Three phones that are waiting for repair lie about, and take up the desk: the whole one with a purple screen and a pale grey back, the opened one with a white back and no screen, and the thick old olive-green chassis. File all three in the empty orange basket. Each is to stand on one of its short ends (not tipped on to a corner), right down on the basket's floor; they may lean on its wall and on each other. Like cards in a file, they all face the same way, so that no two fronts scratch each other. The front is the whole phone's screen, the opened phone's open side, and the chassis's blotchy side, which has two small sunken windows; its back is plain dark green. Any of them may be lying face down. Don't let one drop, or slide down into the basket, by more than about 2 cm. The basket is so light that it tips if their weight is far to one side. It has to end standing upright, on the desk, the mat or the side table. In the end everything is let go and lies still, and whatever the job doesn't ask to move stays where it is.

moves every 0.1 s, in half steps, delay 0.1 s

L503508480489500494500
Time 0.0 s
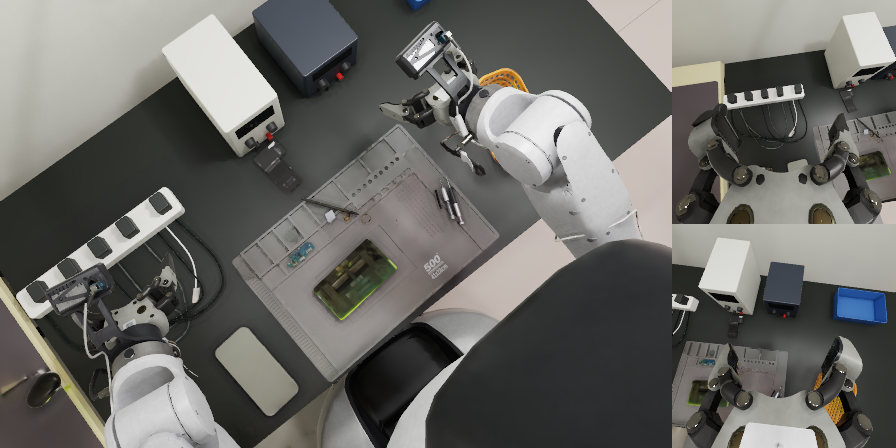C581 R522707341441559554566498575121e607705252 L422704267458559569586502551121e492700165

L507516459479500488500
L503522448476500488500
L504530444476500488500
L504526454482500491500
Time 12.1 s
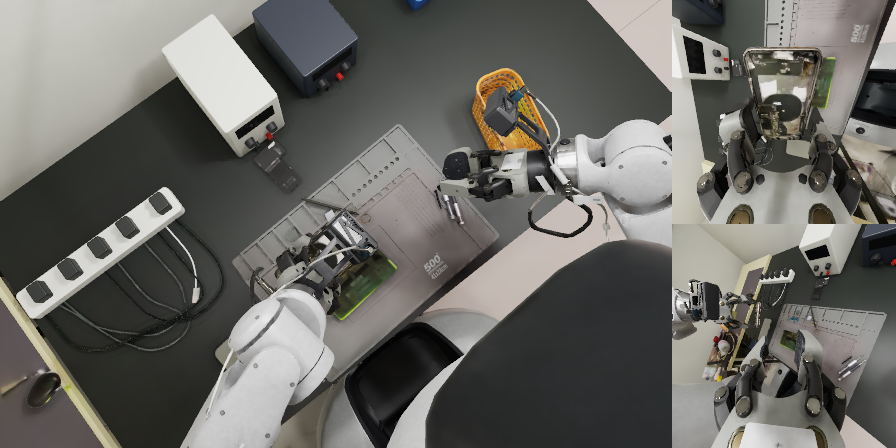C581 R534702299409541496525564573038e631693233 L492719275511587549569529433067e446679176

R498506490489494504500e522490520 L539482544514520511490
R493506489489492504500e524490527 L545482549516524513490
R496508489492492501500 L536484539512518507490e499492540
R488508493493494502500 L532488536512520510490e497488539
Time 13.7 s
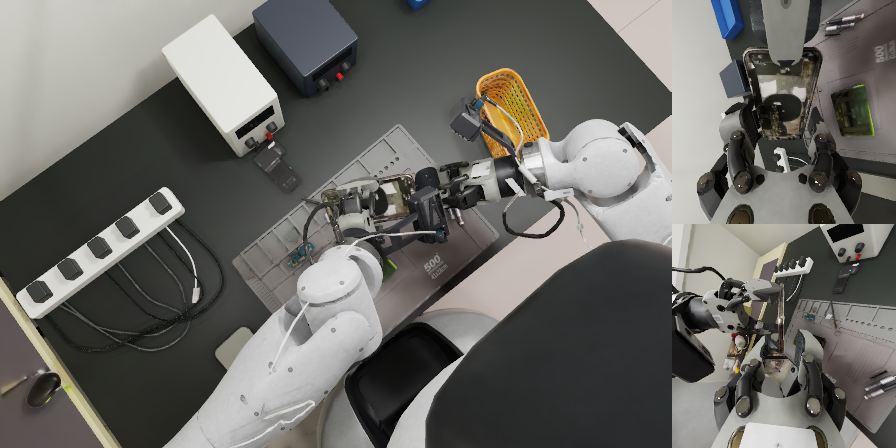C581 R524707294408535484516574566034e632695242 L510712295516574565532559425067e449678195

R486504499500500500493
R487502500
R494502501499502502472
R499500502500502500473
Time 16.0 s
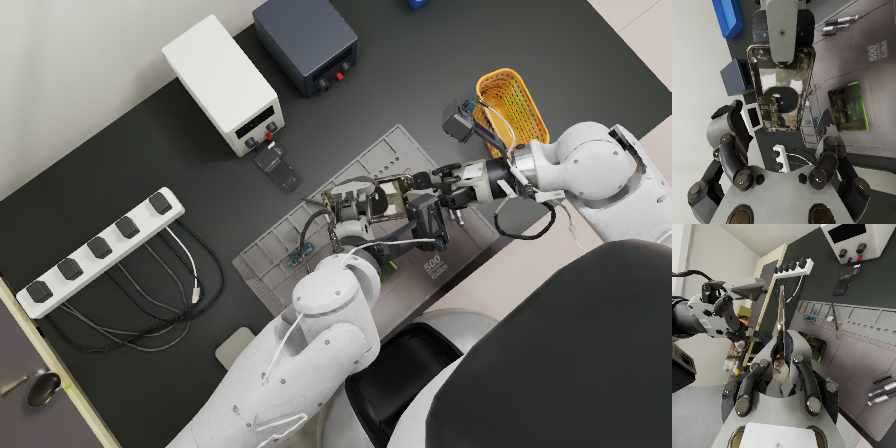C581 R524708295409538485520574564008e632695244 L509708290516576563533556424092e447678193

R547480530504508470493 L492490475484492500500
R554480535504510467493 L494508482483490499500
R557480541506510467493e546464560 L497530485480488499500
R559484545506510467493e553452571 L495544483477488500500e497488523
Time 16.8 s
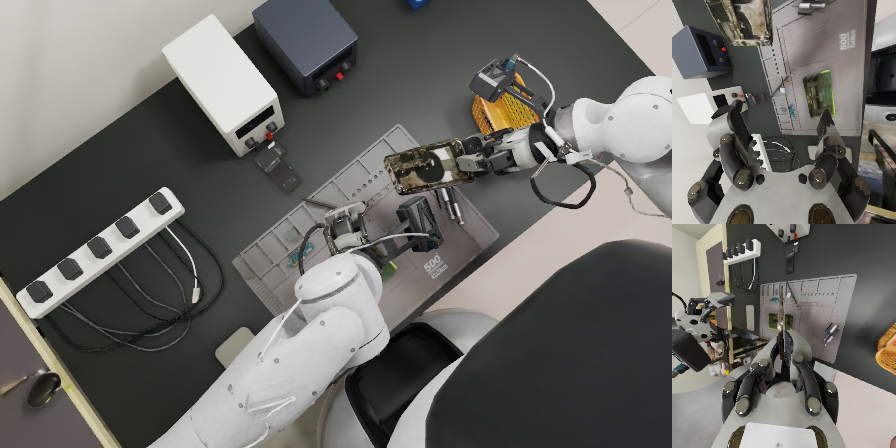C581 R542704307429571496555558560008e643685259 L507717282510589545543537418092e446675198

R540500530504504475493 L500548484484492500505e496486517
R552502537503508471493 L499562482480488502505e497484523
R541498535505508478493e527444540 L493548489486492504500
R539500534505508478493e527434543 L497550487486494502500
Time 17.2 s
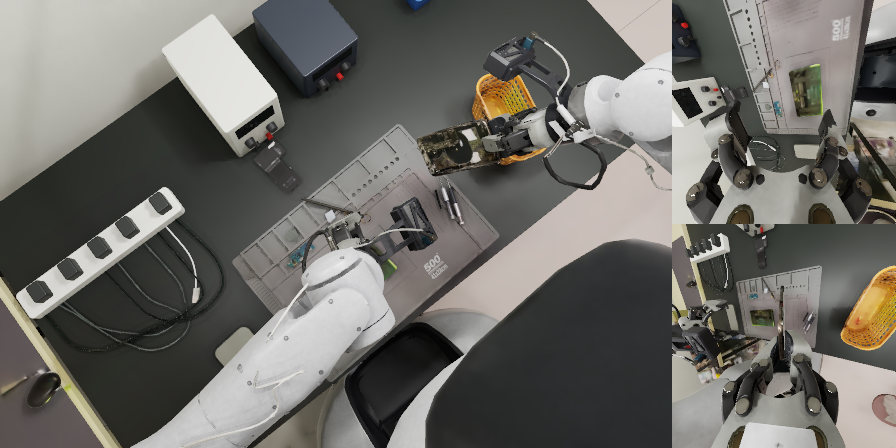C581 R551703315443582502568546557008e650673270 L507729279507594533550526417096e448675201

R552508537504510470493 L498562483483490502500
R542504531503508477493 L501554483485492503500e502492520
R539504531504508475493e511442537 L501552483483492502500e503486525
R547508538505510471493e511428544 L493558487483490505500
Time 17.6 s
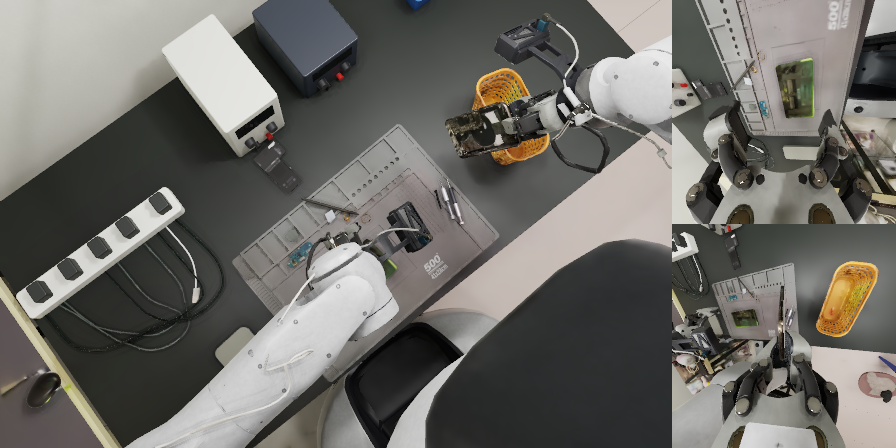C581 R559704321457590506578533553008e653664276 L507739276505597524554518418096e449675203

R536506529506506477493 L496548489486492504500
R531508522503506480493 L500542487486492502500
R532510524502508478493 L499542489486490502500e510492526
R530508524503508480493e496452530 L498542486486492504500e507486529
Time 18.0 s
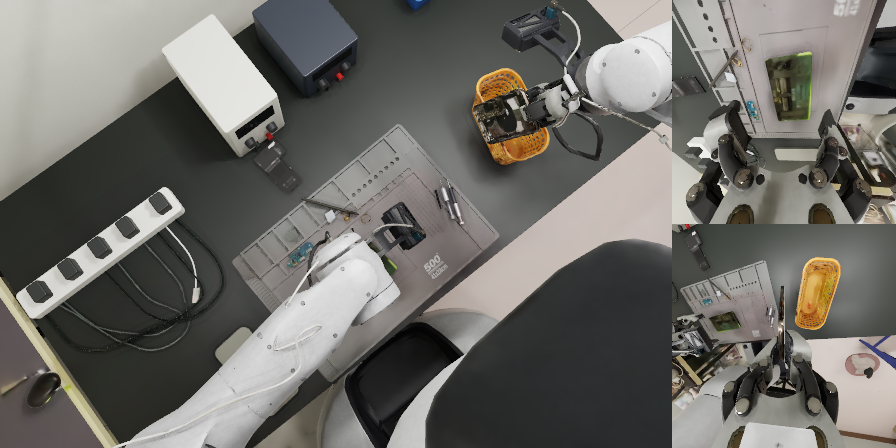C581 R567706326473596511585518549008e654654283 L507749273502599514560510421096e452676206

R520506516503504484493e497460523 L495526496492496507500
R518508512503504487493 L497520497492496504500
R516506513503506487493 L497518495493496502500
R514506508502504488493e492472519 L498518493493496502500e501484521
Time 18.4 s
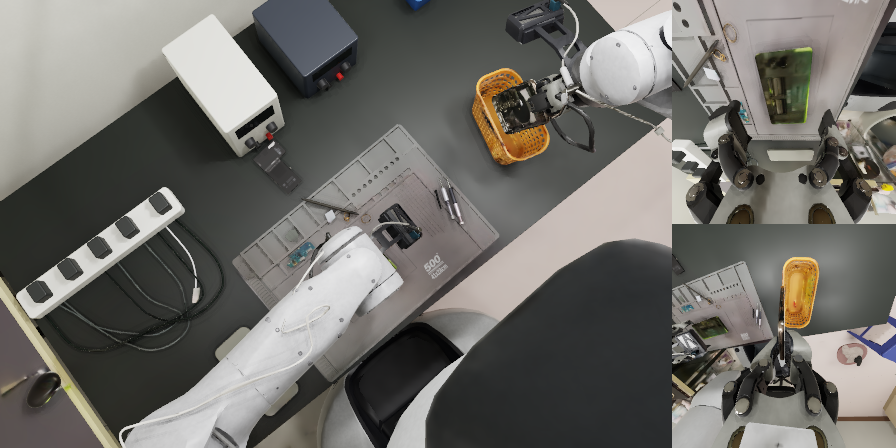C581 R571708330486598514589507544008e653647288 L506755272499600507563506423096e454674211

R511504509503502490493 L501516493493496502500e500480526
R511506509502502491493 L493512502495498503500
R511506509502502491493 L497514500495496503500
R511504509502504491493 L498514499495496503500
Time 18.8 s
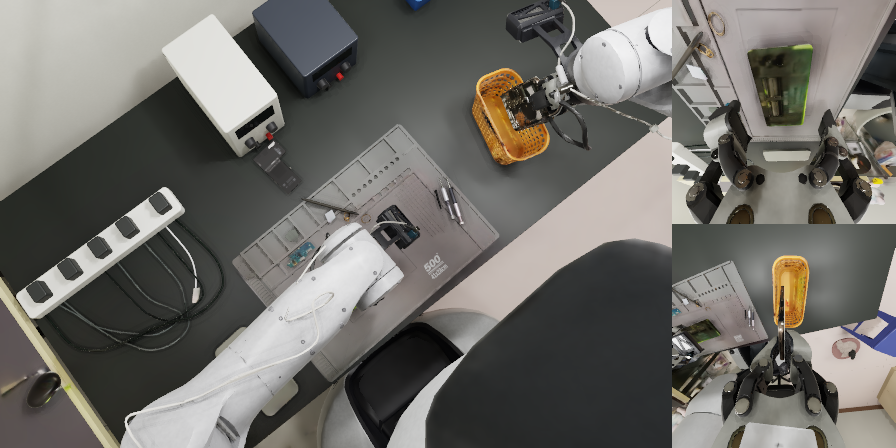C581 R573709331491598515590501543008e652643290 L506758271498600502565503424096e454673213

R506504505501502493493 L501510496e501484518
R503502503 L498506496e496482515
L493500502
L497500503
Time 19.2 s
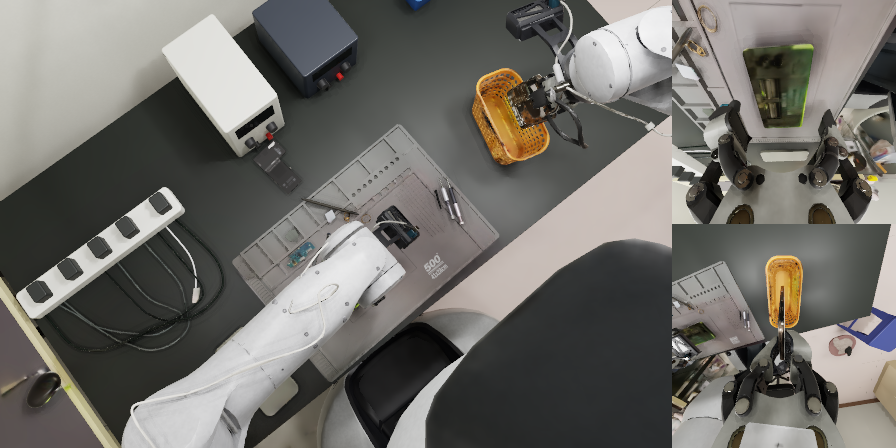C581 R574709332495599516591498542008e650640293 L506759270498600500566502425096e455671216

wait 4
R492526509494502498493 L497514500500498500500
R485550516485504496493 L497530500500496500500
R485562522483502489493 L498538496499494502500
R482564522487500484493 L502536494
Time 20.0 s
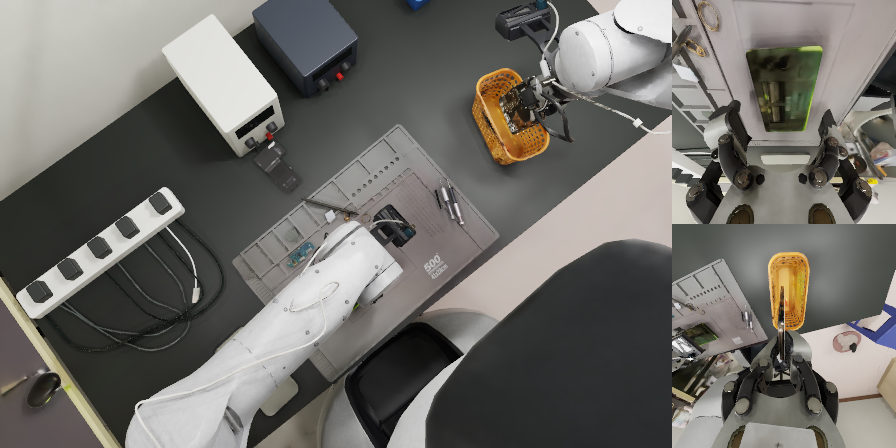C581 R572716334496600508592500540008e645636298 L505763271497600500568502427096e456672216

R492542514494500488493 L501522496e507498508
R489542507496498486493 L501516496e502494510
R482552506493500487493 L497514500499498502500
R488540506496498489493 L498510499
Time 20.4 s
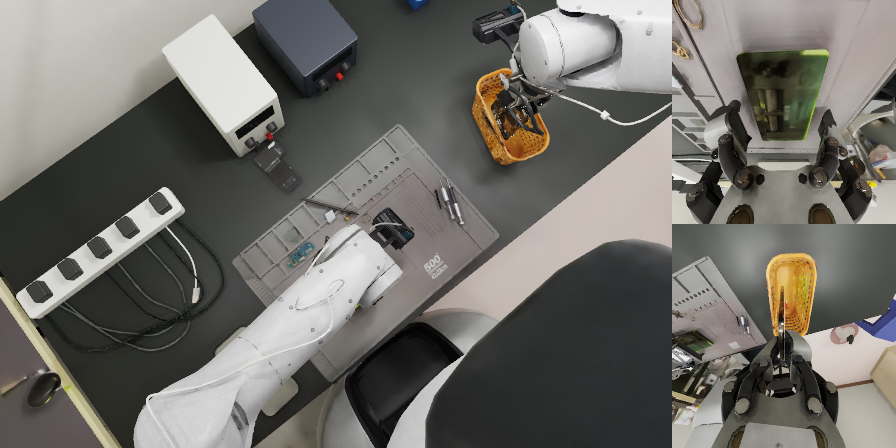C581 R568727336506600501592494539008e632628309 L505768270496600500569502428096e457672217

R492534501499498492493 L503504497500500500463
R492536501501500493493 L503502497498500499463
R493528499e463494517 L503502497498500499475
R496524499e473494511 L503496497500500500484
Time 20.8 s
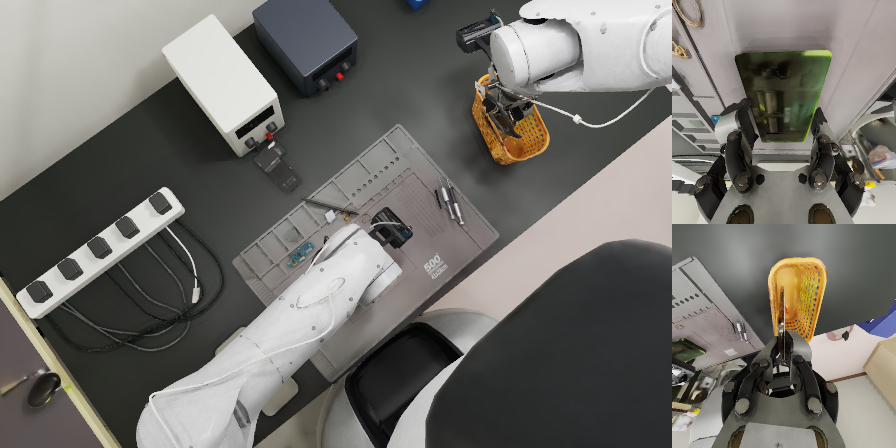C581 R567733336511599501591490539008e624628314 L505768271496600500569502428075e458672217

R499520504 L503490497500500500484
R500518503 L503488497500500500484e492486507
R500510500 L499486502e491482508
L497484503
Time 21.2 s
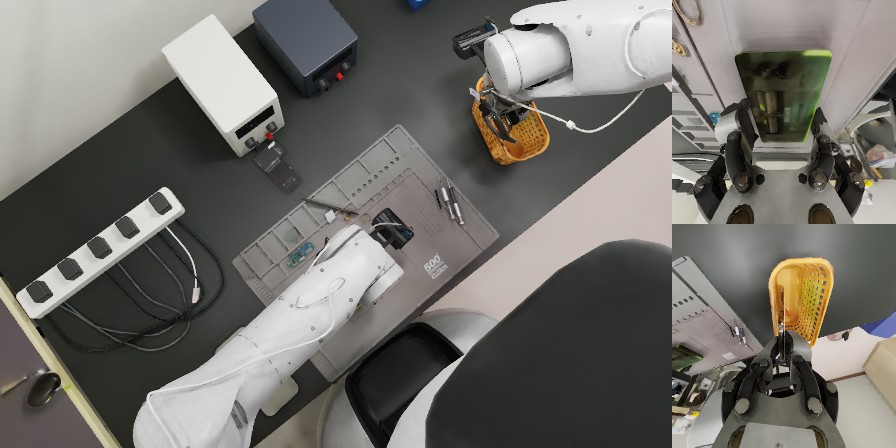C581 R567737336511599501591489540008e620627315 L505767270496600499570502428076e457671218

Re489488504 L502484501
Re487486503 L500484500
R500496503 L499484502
L500486503
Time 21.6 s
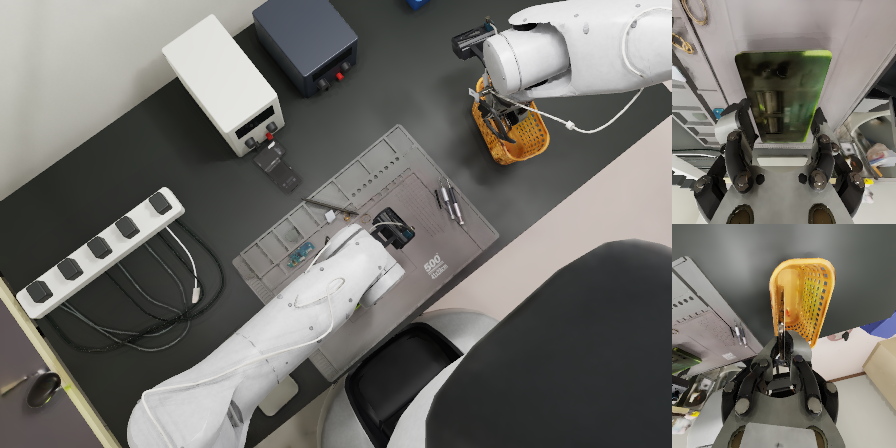C581 R566737337511599502591489540008e619626316 L505764270496600500569502428076e456670218

L500492503
L502496501e497488507
Le497488507
hold
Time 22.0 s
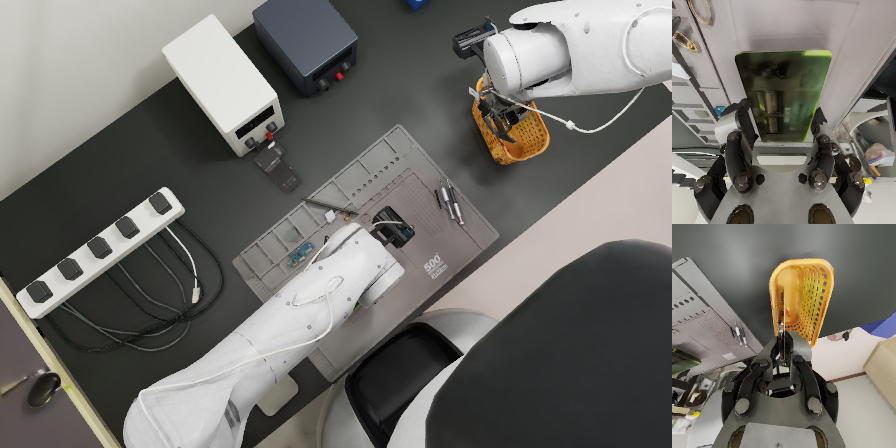C581 R567737336511599501591489539008e619626316 L505763270496600499570502428076e455669219

hold
hold
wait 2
R500500500501500498514 L501482506505502491490
R500500500501500498508 L501466511510502485490
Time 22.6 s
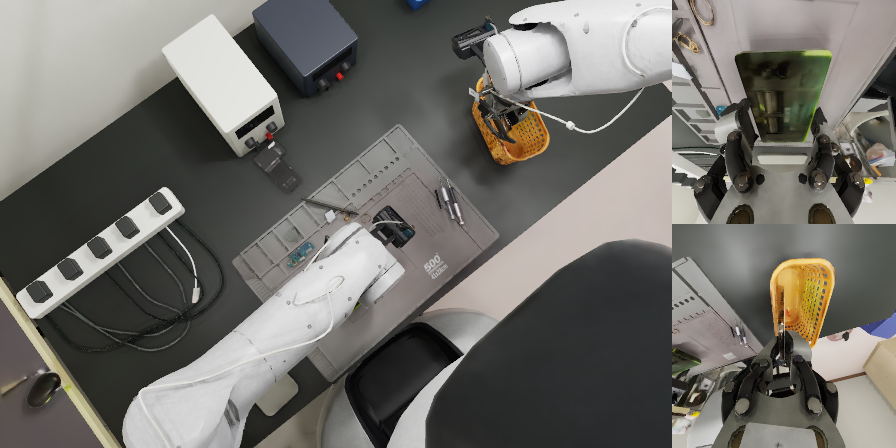C581 R566737336511599502591489539009e619626316 L506762270499600501569501427076e453667218

R498490499500500500505 L498450522515502481490
R498478499 L501440524519504477490
R496452499e502466494 L500430528520502475490
R493434499e503454490 L499428530520502475490
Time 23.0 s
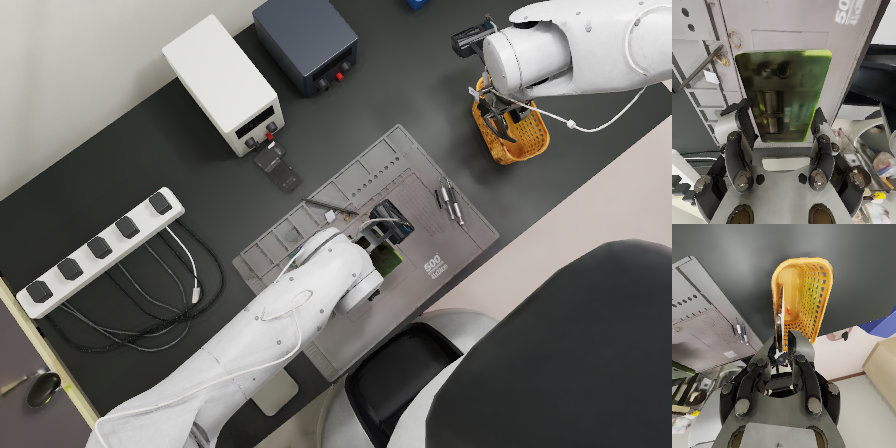C581 R566734336511599501591489540016e619624315 L507752274513599511567499426076e447664212

R462428480494494511500 L504424534521502473490
R434432457485490522500 L501424534521502473490
R425432447483490525506 L500424536521502473490e475496457
R425430447487490523506 L500426536520502475490e481502459
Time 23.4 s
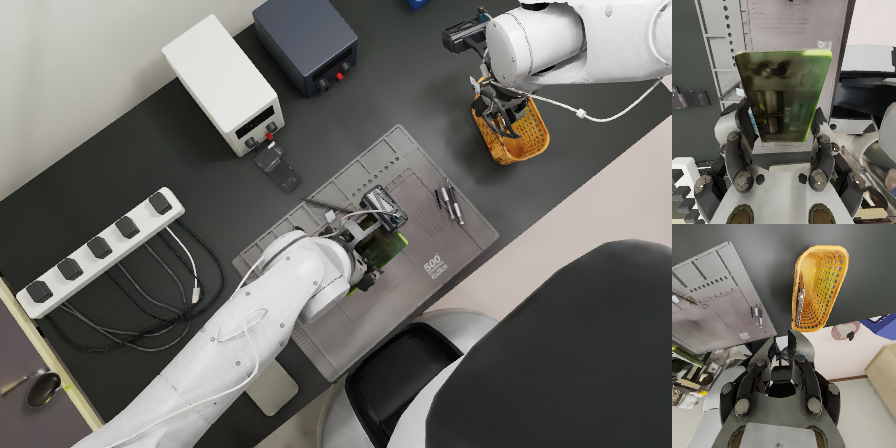C581 R555718328500600492589504545017e621617313 L508735281534590526564498424076e439660204

R424430444488490521512 L505432535521500473490
R423430443488492521509 L505436535521500473490
R434442452491492518513 L502452527518502478490
R446454462493492515510e488480498 L501464521514500483490
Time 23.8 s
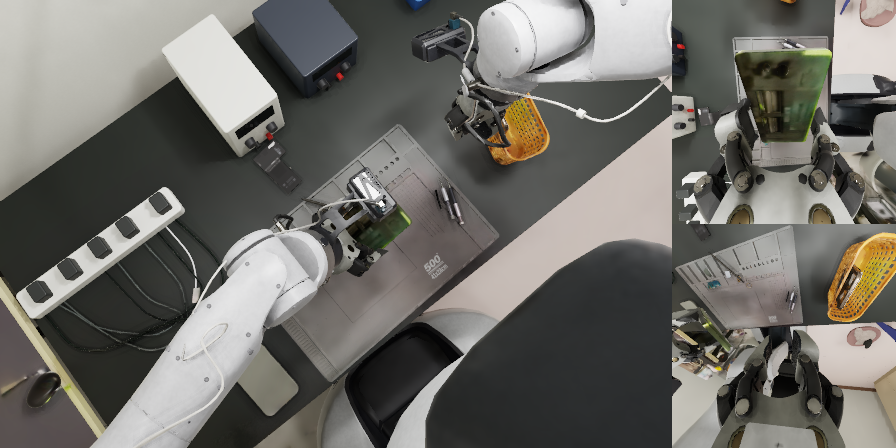C581 R540705316486597483585521549032e622615312 L510722288551578538562497422075e436660197

R452460464494494513506e486478499 L498472519513500484490
R469472478498496509500 L497482513509500489490
R466474475494496511507 L496486515509498489490
R455468466490494515507 L499480517513500484490
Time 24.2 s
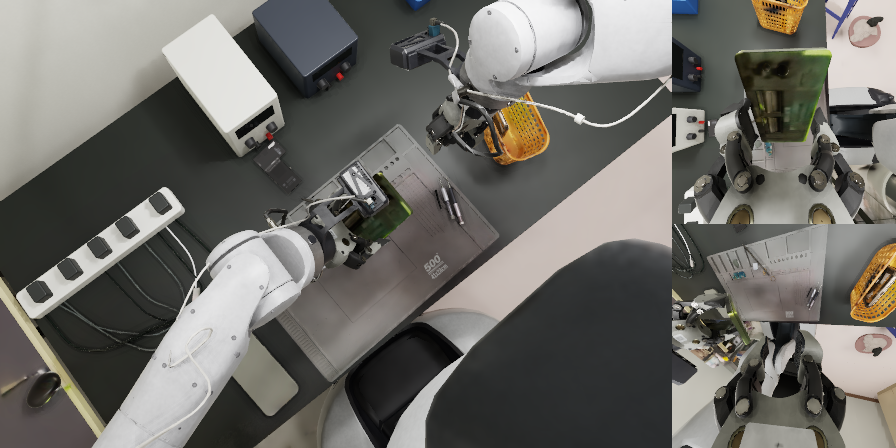C581 R533699310479595478581529550038e620612312 L510718290557570542562497421075e436660195

R450464463492492517500 L496480517514500483490
R469480478497496510500 L496490512508500491490
R467492474493494515500 L497492513510500488490
R456494465489492520500e493508505 L501486518518500481490
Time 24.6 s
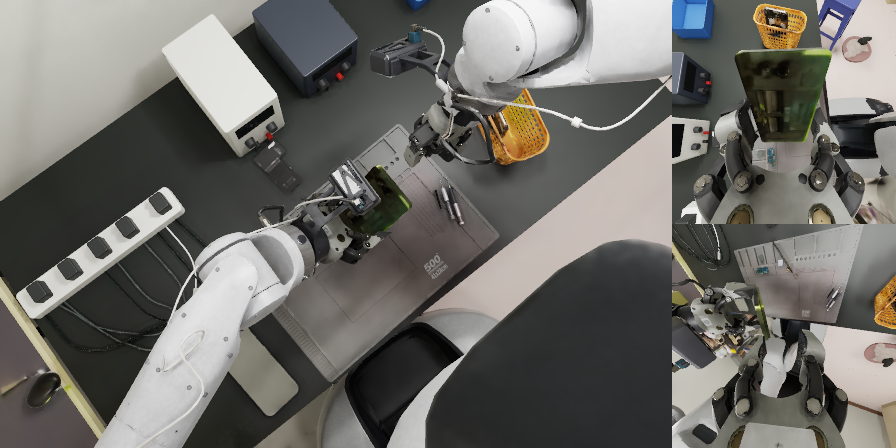C581 R524693304470591472575541552044e619612313 L511714293564560547560498420075e436662193

R472498475492496514500e495504503 L497496513511498486490e508524486
R483516483497498507500 L495502503502498494490e506516492
R486530486 L497498503
R488532486497498500500
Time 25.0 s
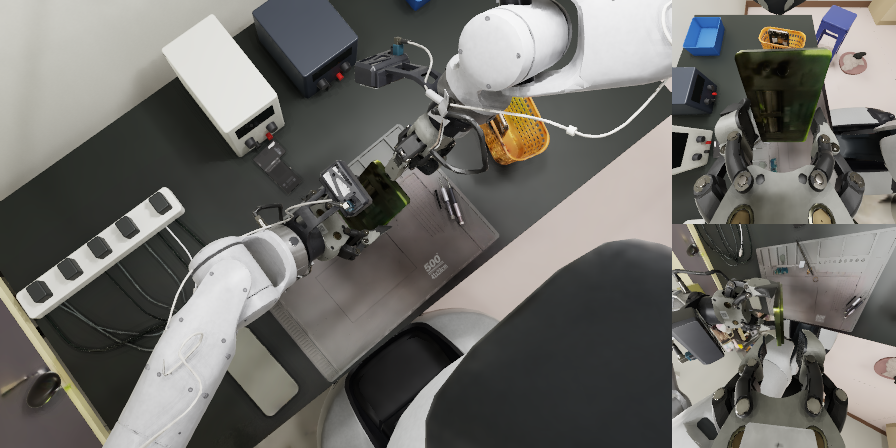C581 R518695300462586467569550552044e617614314 L511713295568552551560499420075e437665191

R492522488
R492518494499500502490
R492516494499500502490
R495514493500500500494
